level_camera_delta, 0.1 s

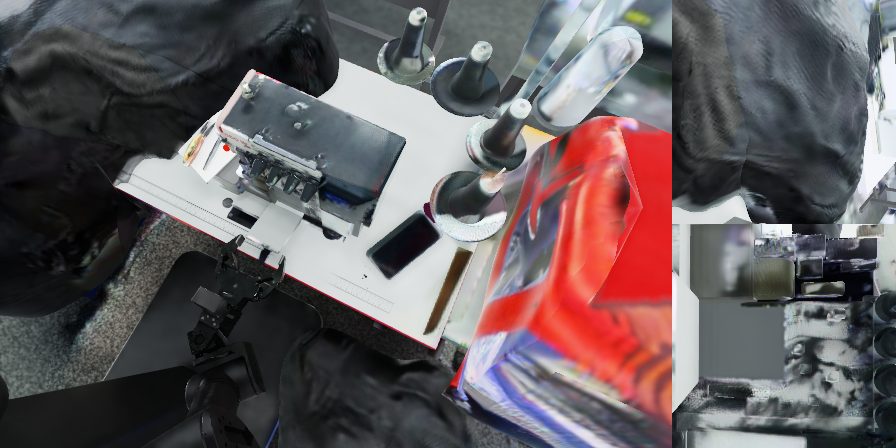R -149 743 183, 45 6 89, 89 0 -45, 94. L -549 476 425, 52 57 63, 76 2 -65, 107. Camera 783, 0 96 29, 100 0 0

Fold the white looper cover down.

R495493489500500500501 L500500500500500500501
